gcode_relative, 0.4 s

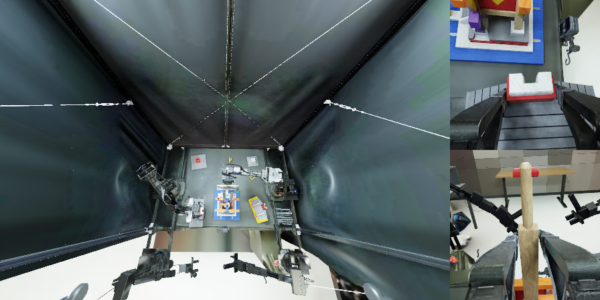R -130 -15 323, -100 1 3, 1 100 -1, 21. L -184 184 177, -8 -67 -74, -99 -4 15, 52. Camera -180 15 1234, 43 -1 -90, 1 -100 1

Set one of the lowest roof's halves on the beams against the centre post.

T1 G91 G1 X0.0 Y0.0 Z0.0 A0.0 B0.0 C0.0 S7.1
T2 G91 G1 X31.7 Y-50.4 Z64.4 A-3.3 B-7.4 C-2.5 S37.9
